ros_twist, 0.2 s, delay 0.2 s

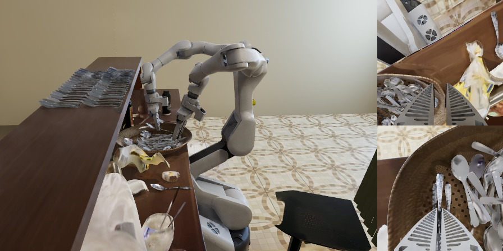R 476 -230 60, -15 3 -99, 15 99 1, 6. L 388 170 157, 35 -9 -93, 50 86 11, 26. Camera 488 1785 814, -10 -93 -34, -99 10 0

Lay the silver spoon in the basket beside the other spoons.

right_twist: {linear: {x: 0.000, y: 0.005, z: -0.028}, angular: {x: 0.00, y: 0.00, z: 0.02}}
right_gripper: {position: 0.001}
left_twist: {linear: {x: 0.000, y: 0.000, z: 0.000}, angular: {x: 0.00, y: 0.00, z: 0.00}}
left_gripper: {position: 0.028}
